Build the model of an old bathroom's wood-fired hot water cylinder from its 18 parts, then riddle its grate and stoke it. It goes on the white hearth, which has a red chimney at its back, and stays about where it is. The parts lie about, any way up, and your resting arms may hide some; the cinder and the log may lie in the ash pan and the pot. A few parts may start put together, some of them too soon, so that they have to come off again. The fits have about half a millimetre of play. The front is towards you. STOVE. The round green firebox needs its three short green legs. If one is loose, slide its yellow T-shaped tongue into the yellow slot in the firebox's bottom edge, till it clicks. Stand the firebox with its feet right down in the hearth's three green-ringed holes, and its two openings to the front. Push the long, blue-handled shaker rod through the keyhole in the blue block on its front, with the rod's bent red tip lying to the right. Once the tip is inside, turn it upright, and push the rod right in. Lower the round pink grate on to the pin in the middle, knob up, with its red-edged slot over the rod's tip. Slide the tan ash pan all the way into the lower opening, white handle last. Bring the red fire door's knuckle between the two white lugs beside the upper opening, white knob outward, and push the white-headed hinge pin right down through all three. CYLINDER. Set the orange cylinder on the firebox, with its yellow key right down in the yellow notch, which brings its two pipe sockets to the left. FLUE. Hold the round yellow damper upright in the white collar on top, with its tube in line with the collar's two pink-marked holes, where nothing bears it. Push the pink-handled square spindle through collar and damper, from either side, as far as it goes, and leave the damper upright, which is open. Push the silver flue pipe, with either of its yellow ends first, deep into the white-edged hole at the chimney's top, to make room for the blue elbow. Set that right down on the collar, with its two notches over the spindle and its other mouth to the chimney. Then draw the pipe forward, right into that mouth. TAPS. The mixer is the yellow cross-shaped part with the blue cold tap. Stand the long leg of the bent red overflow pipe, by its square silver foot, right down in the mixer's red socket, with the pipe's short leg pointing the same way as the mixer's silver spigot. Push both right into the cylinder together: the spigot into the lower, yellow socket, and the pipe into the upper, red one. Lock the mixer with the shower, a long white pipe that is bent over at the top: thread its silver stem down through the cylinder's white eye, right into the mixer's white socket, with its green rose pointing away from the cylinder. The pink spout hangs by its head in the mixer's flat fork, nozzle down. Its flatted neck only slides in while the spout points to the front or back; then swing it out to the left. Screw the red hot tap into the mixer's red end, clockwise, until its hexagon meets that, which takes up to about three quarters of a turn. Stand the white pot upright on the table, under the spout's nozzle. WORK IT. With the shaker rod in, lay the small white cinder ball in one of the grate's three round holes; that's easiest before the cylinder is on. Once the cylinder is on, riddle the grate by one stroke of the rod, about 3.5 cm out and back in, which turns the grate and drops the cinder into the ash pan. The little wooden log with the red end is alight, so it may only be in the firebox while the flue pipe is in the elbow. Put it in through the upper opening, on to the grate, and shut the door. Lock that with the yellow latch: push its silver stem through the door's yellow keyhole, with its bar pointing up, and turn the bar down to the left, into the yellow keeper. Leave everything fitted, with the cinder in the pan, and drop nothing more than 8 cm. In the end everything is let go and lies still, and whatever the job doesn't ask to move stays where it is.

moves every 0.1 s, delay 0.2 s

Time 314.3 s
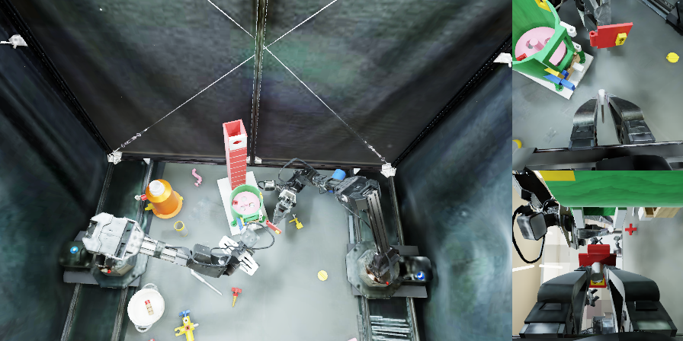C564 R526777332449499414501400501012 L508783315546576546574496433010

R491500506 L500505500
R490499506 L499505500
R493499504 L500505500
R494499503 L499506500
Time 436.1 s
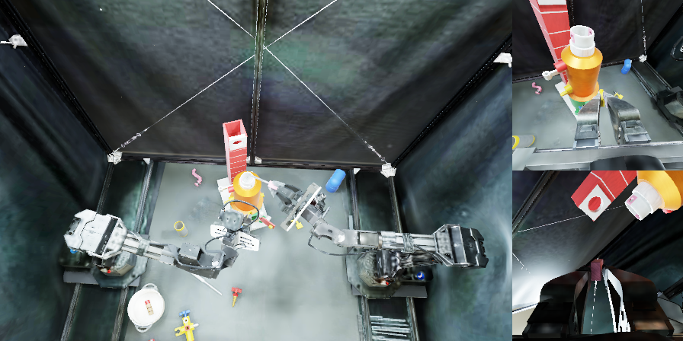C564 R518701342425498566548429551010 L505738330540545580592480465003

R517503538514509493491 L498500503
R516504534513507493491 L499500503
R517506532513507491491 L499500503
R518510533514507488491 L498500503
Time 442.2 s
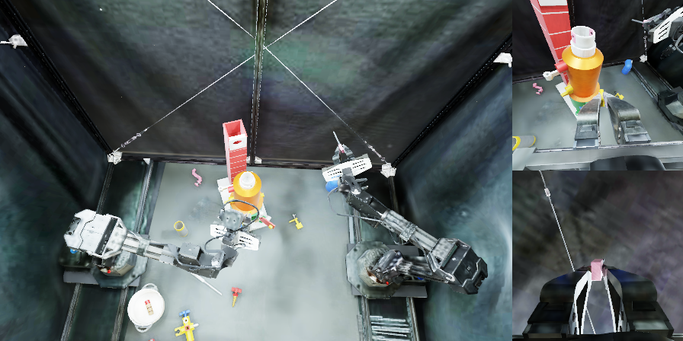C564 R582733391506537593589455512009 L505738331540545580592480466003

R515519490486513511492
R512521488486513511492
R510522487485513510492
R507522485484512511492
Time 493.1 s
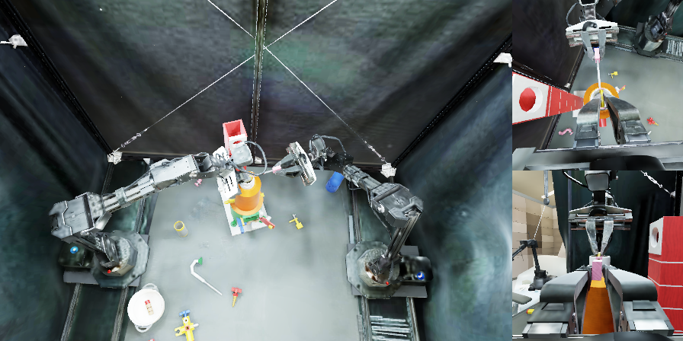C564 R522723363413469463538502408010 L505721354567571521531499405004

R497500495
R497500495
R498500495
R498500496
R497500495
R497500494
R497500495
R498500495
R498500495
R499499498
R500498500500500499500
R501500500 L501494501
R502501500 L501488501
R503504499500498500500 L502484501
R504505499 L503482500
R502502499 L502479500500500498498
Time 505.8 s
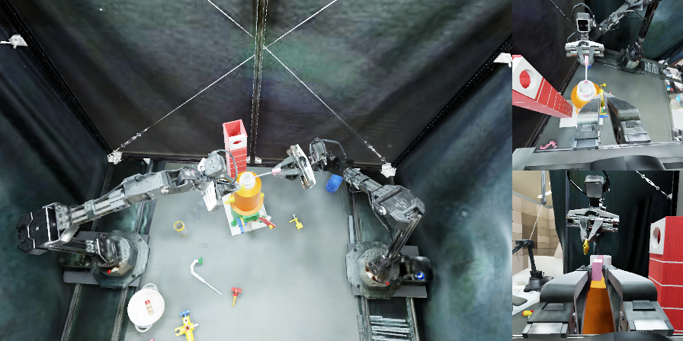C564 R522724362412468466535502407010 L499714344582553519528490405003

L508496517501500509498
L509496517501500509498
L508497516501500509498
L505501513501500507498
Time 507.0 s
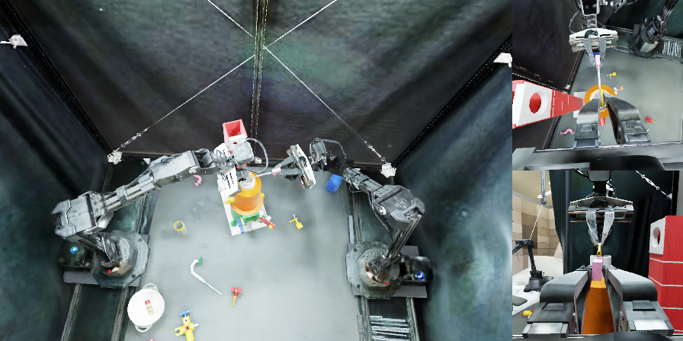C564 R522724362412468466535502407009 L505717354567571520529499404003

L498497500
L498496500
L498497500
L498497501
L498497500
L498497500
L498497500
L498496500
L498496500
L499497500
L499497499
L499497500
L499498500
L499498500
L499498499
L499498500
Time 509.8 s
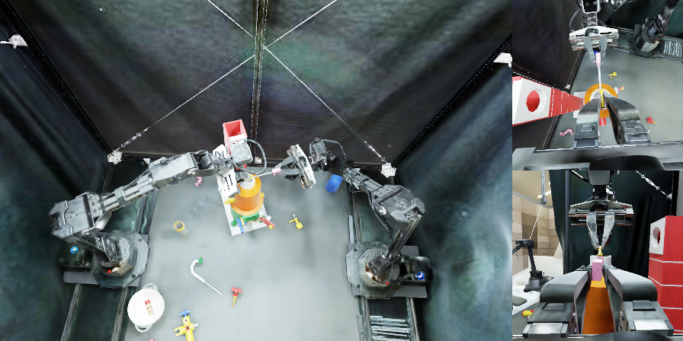C564 R522724362412468466535502407009 L505719354568571520529499404003

L499506501
L499505501
L500504500
L500503501
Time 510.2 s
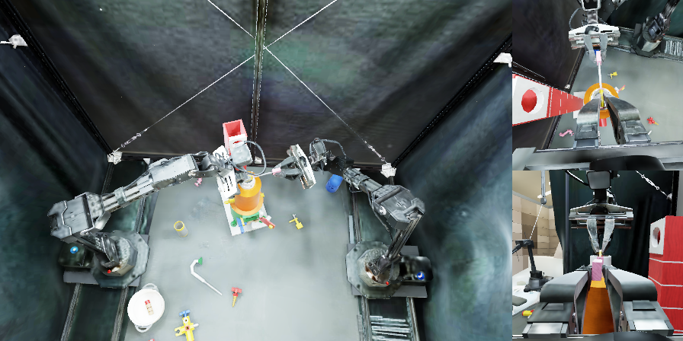C564 R522724362412468466535502407009 L505720354568570520529500404003

L500504500
L500504500
L500503500
L500504501
L500504501
L501504500
L500503500
L500503501
L500503500
L500503501
L500504501
L501504500
L500503501
L500502502
L499502501
R498498500500501499500 L500501501
R497496500 L501502501
R498498499 L501502501
R499499497 L501501501
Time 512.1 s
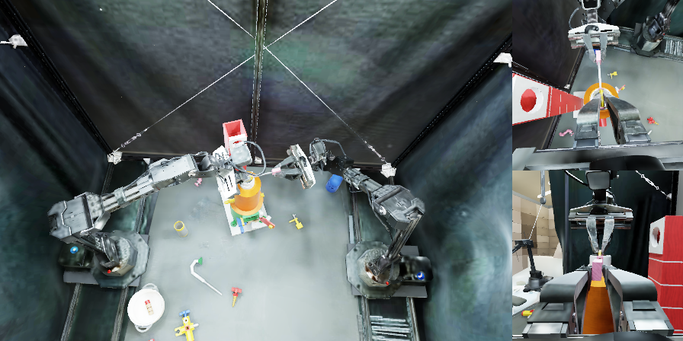C564 R522724362411468466535502406009 L504720354568571520529499404003

R499499496
R498500496
R497501496
R497502495499499500500 L501501501
R497503495
R497504494
R497502495
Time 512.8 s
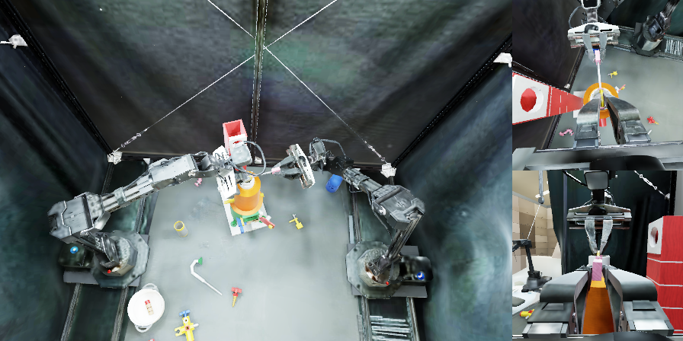C564 R521724363411468467534502406009 L504721354568571520529499404003

R498501495
R498501495
R498502495 L502500500
R498501495
R497502495
R497502495
R498502495 L502501500
R498501494
R498502494
R498502495
R498502494
R497501494
R497502494
R498502494
R497502494
R497502494
R498499495501499499500
R499497497
R498499496
R498501495500499498500
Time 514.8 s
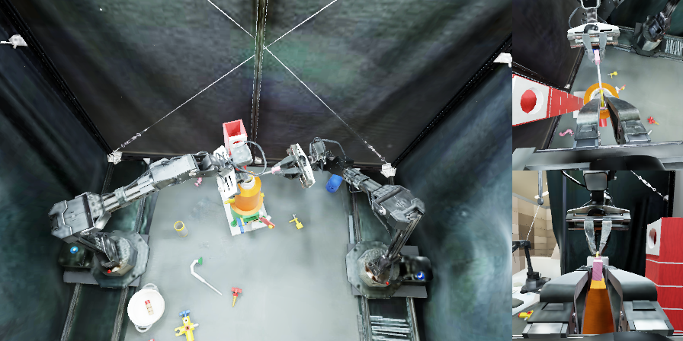C564 R521723363411468468534502406009 L505721354568571520529499404004

R498501493
R498502492 L500500500
R498503492499498499500 L499499499
R498504491
R498505490499497499500 L499497501
R497505490500497499500 L498495502500500499498
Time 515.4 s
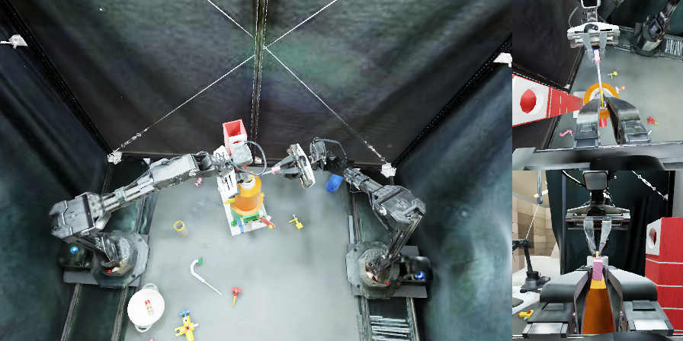C564 R521723363411468468533502406009 L505721354568571520529499404004

R497505489499497499500 L498497501
R497506488499496499500 L499499500
R497504490500497499500
R497502491
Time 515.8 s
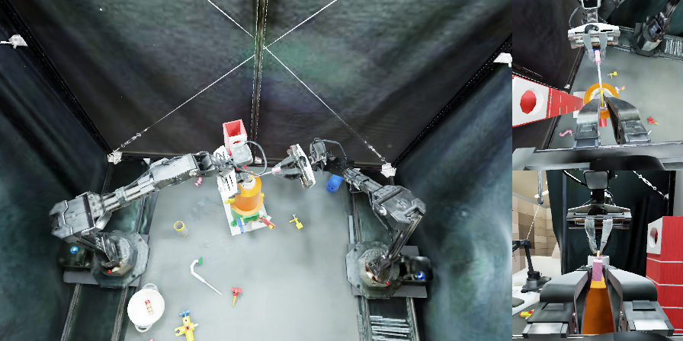C564 R522724362411468467534502406009 L505720354568571520529499404004

R497502492 L498499499
R497502492 L498500500
R497502492 L498499499
R497502492
R497501492
R497501493 L499498499
R497501494 L498499499
R497500494 L498499499
R497501493
R497501493 L498499500
R497501493 L499498500
R497501493 L498499500
R497500494 L498499500
R497500493 L498499500
R497500494 L499499500
R497501494
R497498496500499500500
R497497500500500499500
R497497498
R498498498
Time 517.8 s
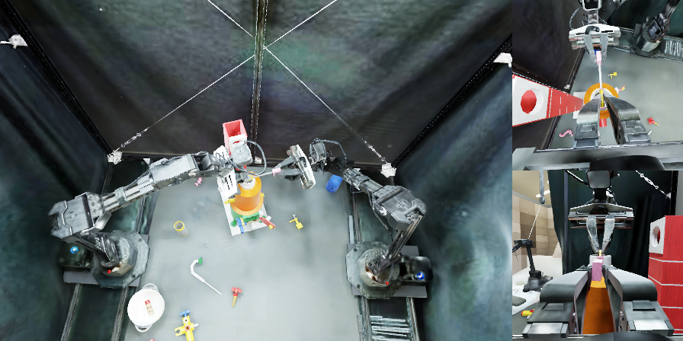C564 R522724362411469467535502406009 L505720354568570520529499404004

R497498497
R497499496
R497500496
R497500496500499501500
R497501495
R497502494499498501500
R497503494
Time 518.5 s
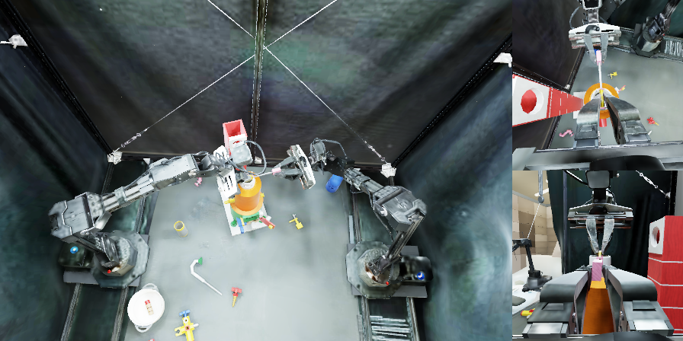C564 R522724362411469467534502406009 L505720354568570520529499404004

R496504494
R498503497
R501502502500500500509
R502501503
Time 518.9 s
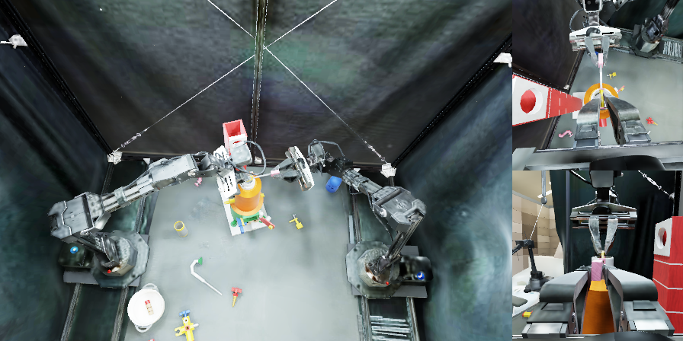C564 R520723360412468465536502407010 L505720354569570520529499404004

R502501503 L499501502
R502501503
R502501503
R502501503
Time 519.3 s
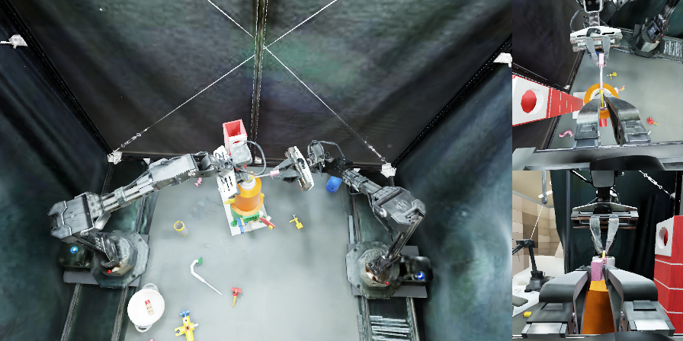C564 R520723359412468465536502407010 L505720354569570520529499404004

R502501503
R502501503
R501501503
R501501503
R502501504
R502501504
R501501503
R501501504
R502501504
R502501504
R502501504
R501501503
R501500503
R500499504
R499498503500501499500
R499498506
R500499508500502500500
R500499508
R500500508
R497501505
R495500503
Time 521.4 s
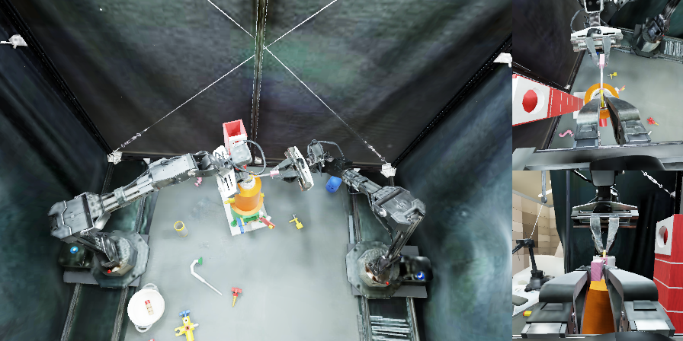C564 R520724360412469465536502407011 L505720354568570520529499404004

R496499502
R495499502
R494499502
R494499501
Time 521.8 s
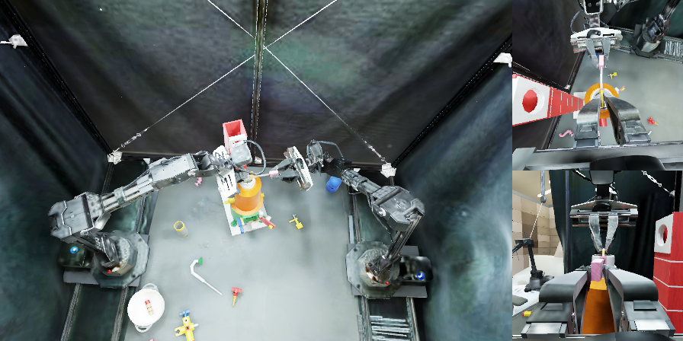C564 R519724360411469465536502407010 L505720354568570520529499404004

R493498500
R495497501
R498497501
R499496501
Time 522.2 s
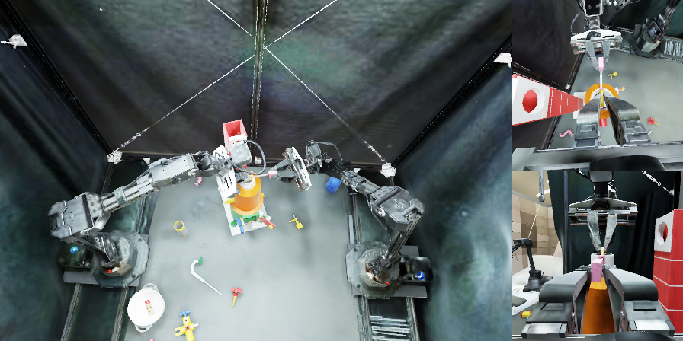C564 R518725360411469466535501406010 L505720354568570520529499404004

R499497501
R498498501
R498497501
R499497501
R499497501
R499497501
R499497501
R499497501
R499497501
R499497501
R499498501
R499497500
R499498501
R500497501
R500497501 L500500500500500501509
R500498501
R500497501
R500498501
R501497501
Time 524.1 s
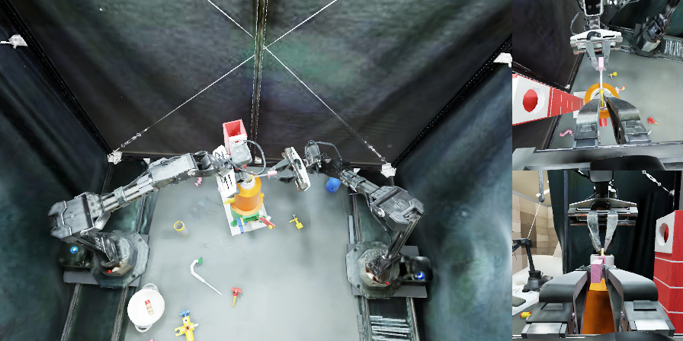C564 R517724360411469466535502406010 L504720354568570520529499404004

R501498501
R501498501
R501498501
R501498502
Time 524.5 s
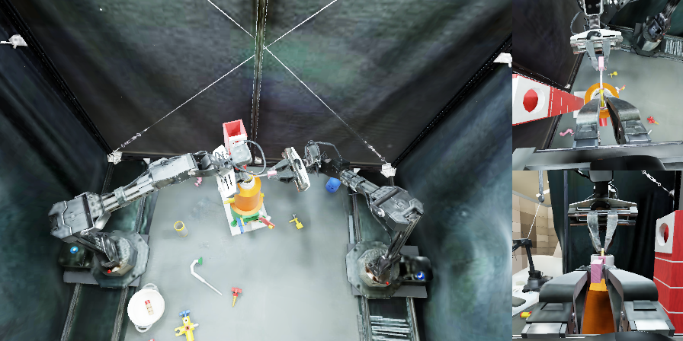C564 R517724360411469466535502406010 L504720354568571520529500404004

hold
hold
R501498501
R501498501
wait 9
R499498502
R498498503
R496498501
R494500500
R493501498
R493503498
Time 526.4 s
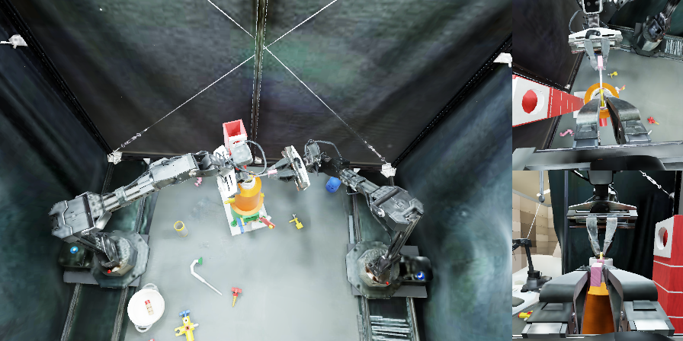C564 R517723360411469466535503406010 L505720354568571520529500404004

R492503497
R490503496
R492503495
R495504495
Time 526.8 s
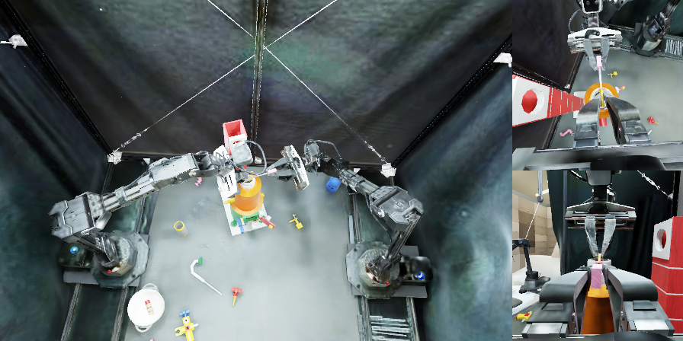C564 R516722360411468467534504406010 L505720354568571520529500404004

R495505494498498499500
R496505496
R497504498
R498505499
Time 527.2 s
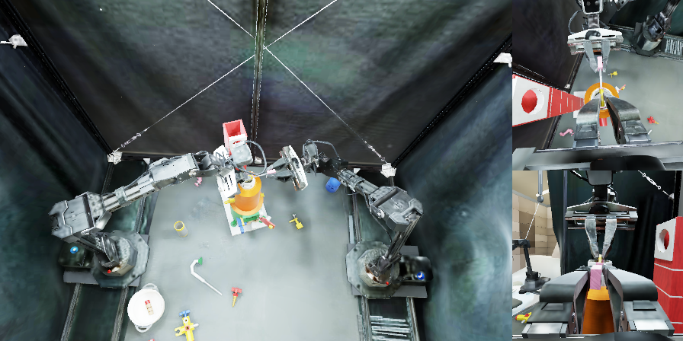C564 R515722360411468466534504406010 L505720354568571520529500404004

R498505499
R498504499
R498505499
R498506499
R498505499
R498505499
R498505499
R498505500
R498505499
R498505500
R498502500500500499500
R498500501
R499501501
R499504501
R499506501
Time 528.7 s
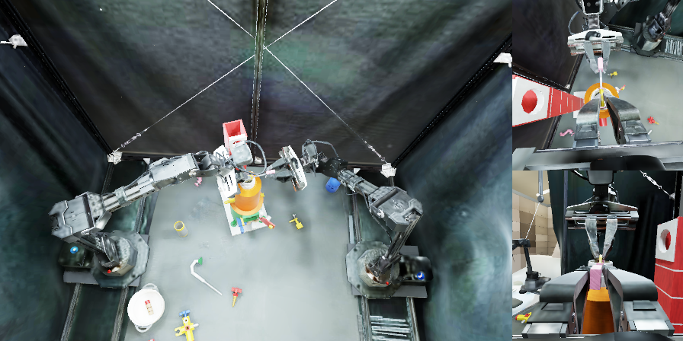C564 R515722359411468466535504406010 L505720354568571520529500404004

R499508501
R499510501498499499500
R499513501
R499513501
R499512502
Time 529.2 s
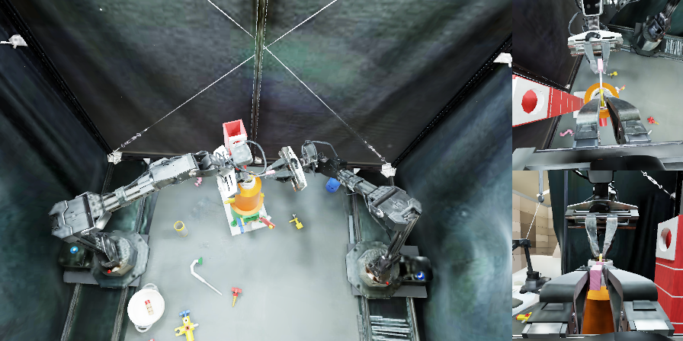C564 R514723359412468466535503406010 L505720354568571520529500404004

R499510502
R500506501
R500506502
R499506501
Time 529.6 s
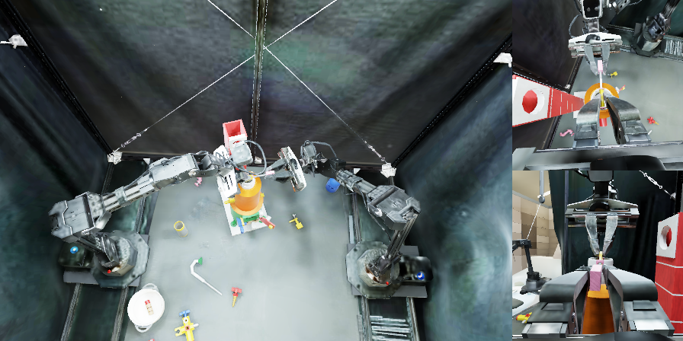C564 R514723359412467466535504407010 L505720354568571520529500404004

R500506502
R500506502
R500506501
R500506501
R500506501
R500506502
R500506501
R500506501
R500506501
R500506501
R500505501
R500506501
R500506501
R500506501
R500506501
R500506502
R500506501
R500506502
R500506501
R500505501
R500506501 L500501500500500500514
R500506501 L500500500500499500510
R500505502 L500500500
R500505502
R500505501
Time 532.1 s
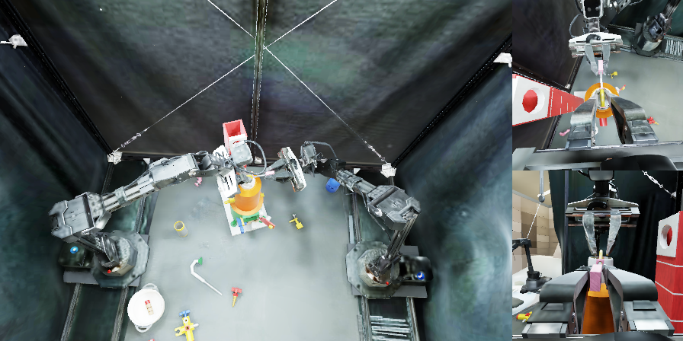C564 R514724359412468465535504407010 L505720355567571521530500404015

R500505502
R500505502
R500504502
R500504502
R501503502
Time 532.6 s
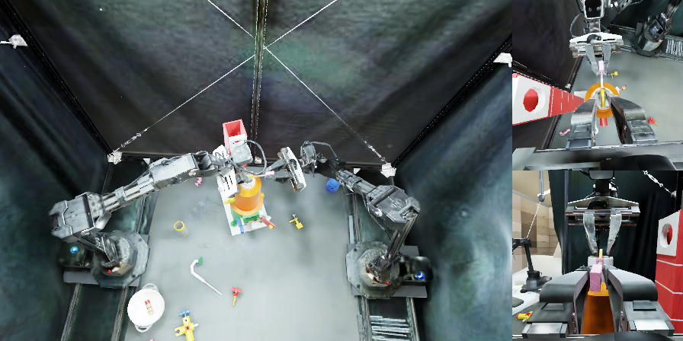C564 R514724359412468465535503407010 L504720355567571521530500405014

R501503502
R501503502
R501503502
R501503502
R501503501
R500502501
R501502502
R501502502
R501502502
R500502501
R500503501
R501502502
R500503501
R501502501
R501501501
R501502501
R500500502
R500498502500500500500
R500496502
R500494502
R501491503501500501500
R502487502502501502500
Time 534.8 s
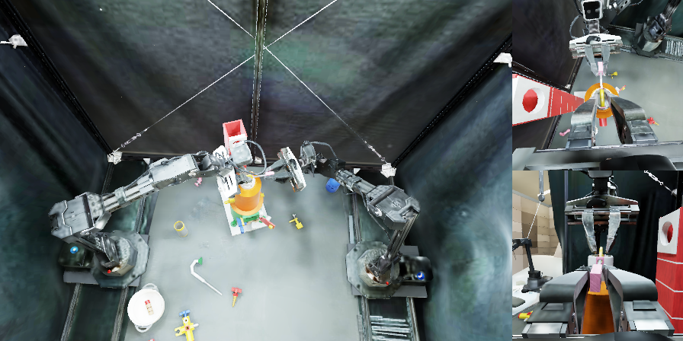C564 R514724359412469465536502407010 L505720354568571521530500405014

R502490501
R501495501501501501500
R501495501
R501495502
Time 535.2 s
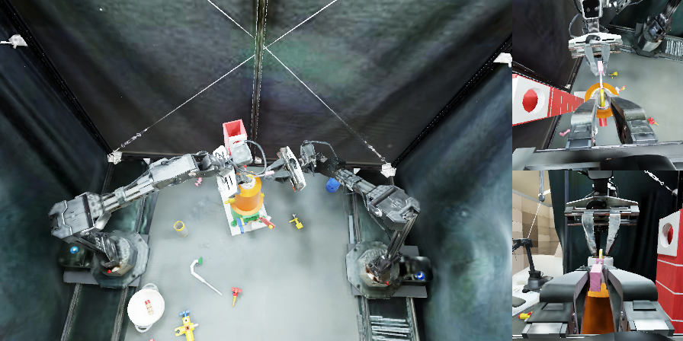C564 R514724359412469465536502407010 L505720354568571521530500405014

R501495501
R502495501
R501495501
R501495501
R501494501
R502495501
R501495501
R501495501
R502494501
R501495500
R501495501
R501495501
R501495500
R500493502
R500490504
R500491502
R501492500
R502494501
R501494501
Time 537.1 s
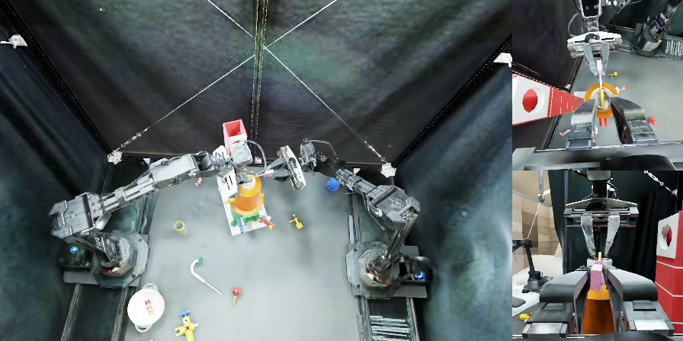C564 R513723360412469465536502407010 L505720354568571521530500405014

R501495502
R501495501
R502495501
R502495501
R501495501
R501496501
R502495501
R502495501
R502495501
R501495501
R501494501
R501496502
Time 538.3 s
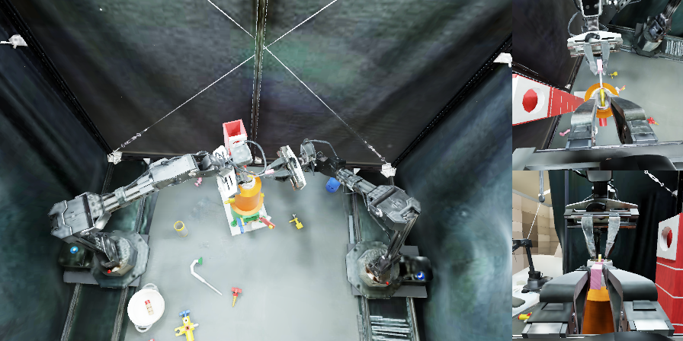C564 R514722359412469465536503407010 L505720354568571521530500405014

R501497501
R501496501
R501497502
R501497501
R501497501
R501497501
R501497502
R501497502
R501497502
R501498502
R501498501
R500498501
R500498501
R500499502
R498501502
R498504503
R498506503
R497507501
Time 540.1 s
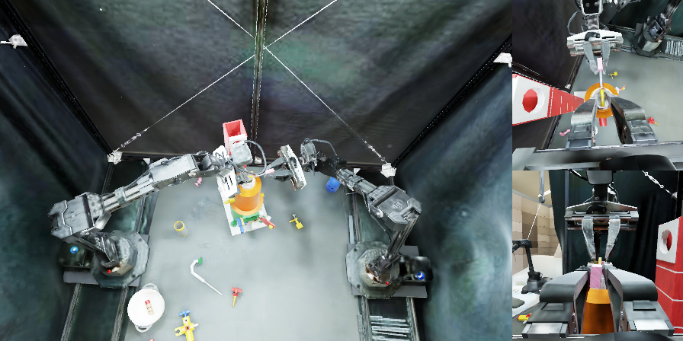C564 R514721359412468465536503407010 L505720354568571521530500405014

R496508499
R494506500
R494505501
R496504500
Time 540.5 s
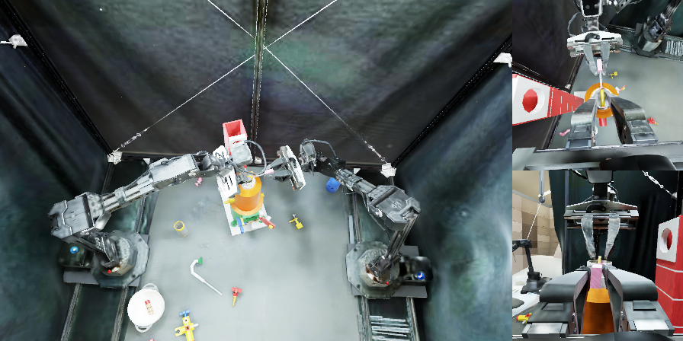C564 R513722359412468465536503407010 L505720354568571521530500405014

R498503501
R499504501
R499504501
R499503501
R499503501
R499503501
R499503501
R499503501
R499503501
R499503501
R499503501
R499502501
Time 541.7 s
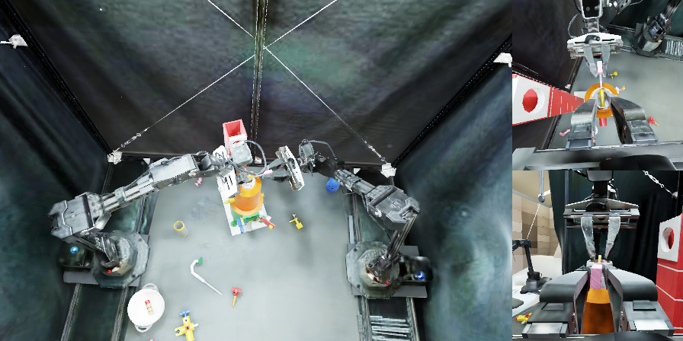C564 R512722359412468465536503407010 L505720354568571521530500405014

R499502501
hold
hold
hold
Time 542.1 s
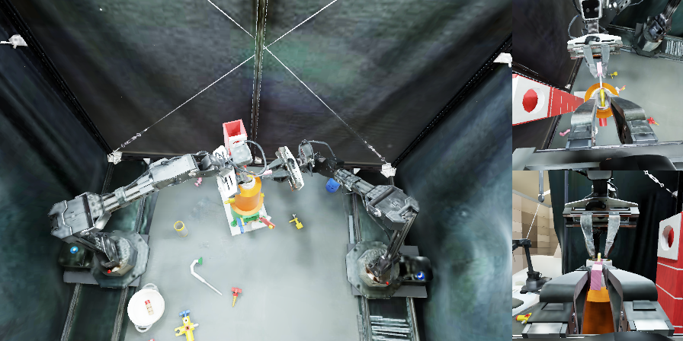C564 R512723359412468465536503407010 L505720354568571521530500405014

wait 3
R499498499
R498497499
R498498498
R499498498
R501498499
R501497499
R502497499
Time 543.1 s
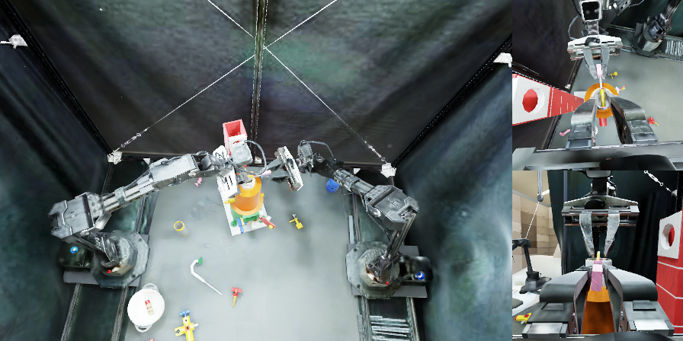C564 R511723359412468465536503407010 L505720354568571521530500405014

R501497499
R501497499
R502497499
R501497499
R501497499
R502497499
R502497499
R501497499
R501497499
R502497499
R501497499
R501497499
R502496499
R502497499
R501498499
R501497499
R501497499
R501498499
R501497498
R501495498501500499500
R502497498500500500500
R503498497
R502497497
R502496496
R502496498
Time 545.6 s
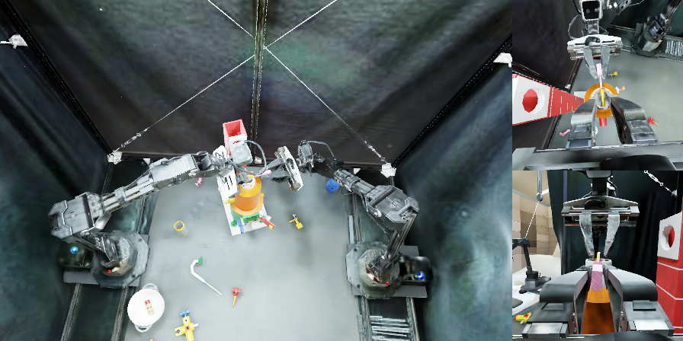C564 R511723359412469465535503407010 L505720354568571521530500405014

R502497497
R502498497
R502497498
R502498497
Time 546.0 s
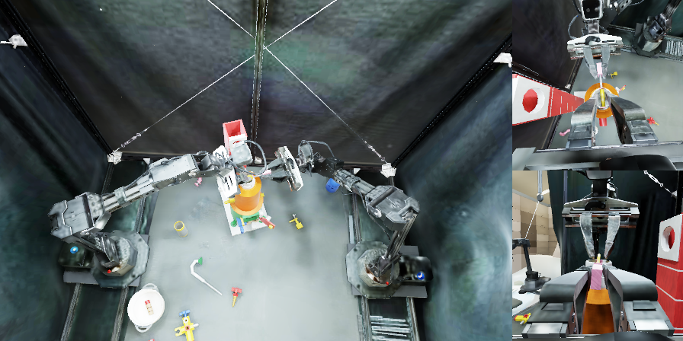C564 R511722359412469465535504406010 L505720354568571521530500405014

R502497497
R502498497
R502498498
R502498498
R502498498
R502498498
R502498498
R502498498
R502498498
R501499498
R501499498
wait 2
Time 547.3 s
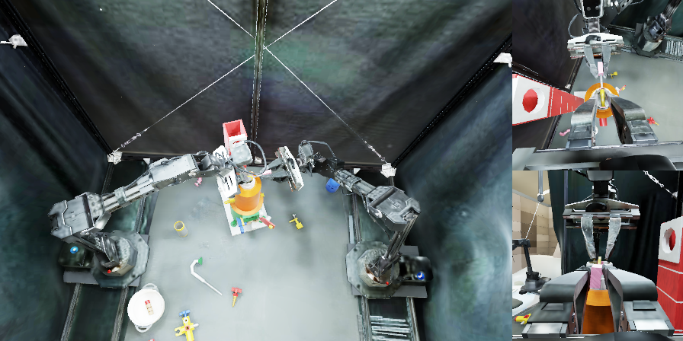C564 R512722359412468465535504407010 L505720354568571521530500405014

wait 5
R499500500
R498498501500501499500
R498499501
R499500501
R499502499501499500500
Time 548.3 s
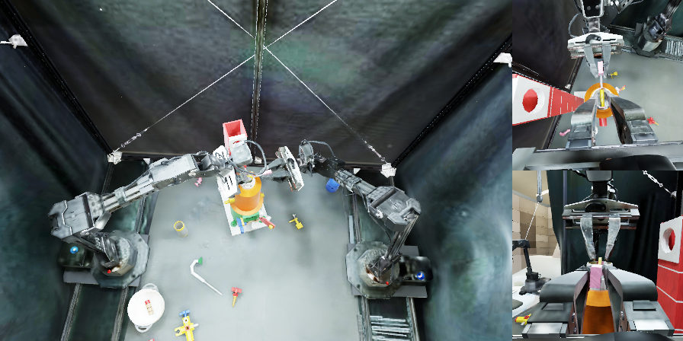C564 R512722359411469466535503406010 L505720354568571521530500405014

R499503498
R499504499500499501500
R498505500
R497505500
R496505500
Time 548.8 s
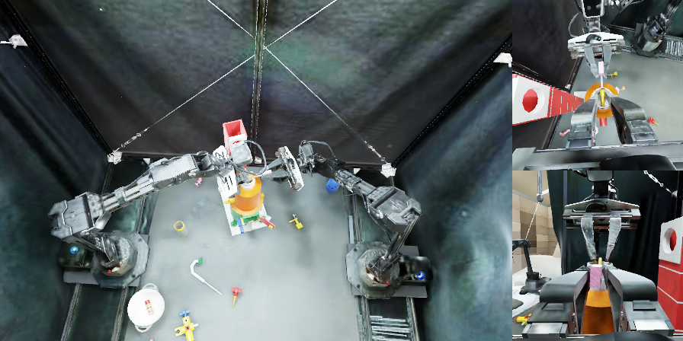C564 R512722358411469466535503407010 L505720354568571521530500405014

R495504499
R494503498
R494503499
R494503500
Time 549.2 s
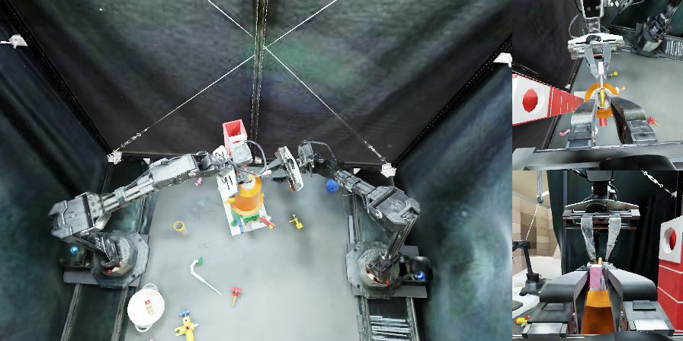C564 R511722358412468466535502406010 L505720354568571521530500405014

R496503500
R498502500
R498502500
R498502500
R498502500
R498502500
R497502499
R498502500
R498501499
